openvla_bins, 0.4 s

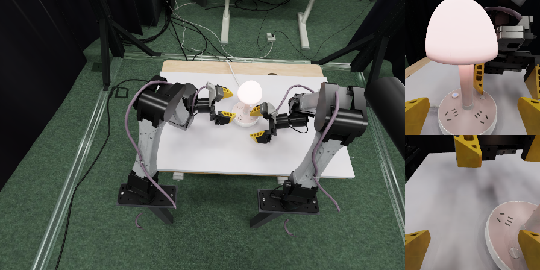R 198 -41 896, -92 10 37, 10 -87 48, 94. L 114 -119 887, 100 -4 4, 6 87 -50, 93. Camera 824, 0 -48 -88

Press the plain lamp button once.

135 136 138 126 146 113 255 128 128 128 128 128 128 255
